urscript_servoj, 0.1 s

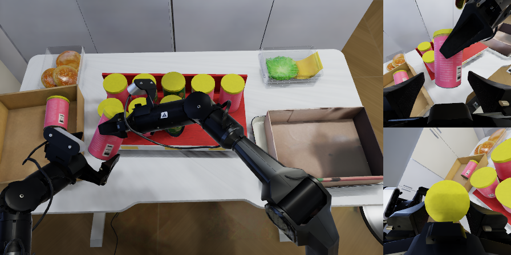R joints 40 117 -107 66 49 -25, 326 188 247, 3 92 -40, 59 -34 -73, 68. L joints 14 53 -44 -48 48 65, 275 226 230, 74 -34 -58, -48 -87 -10, 99. Camera -7 1 846, 48 1 -88, 1 -100 0
servoj([0.6953, 2.0346, -1.8738, 1.1451, 0.8634, -0.4338]) # right
rq_move(80) # right
servoj([0.2434, 0.9303, -0.7706, -0.8300, 0.8371, 1.1354]) # left
rq_move(2) # left

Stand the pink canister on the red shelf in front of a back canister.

servoj([0.6393, 1.9359, -1.7638, 1.0880, 0.8640, -0.4508]) # right
rq_move(94) # right
servoj([0.3933, 0.9628, -0.8999, -0.7739, 1.0391, 1.0880]) # left
rq_move(0) # left
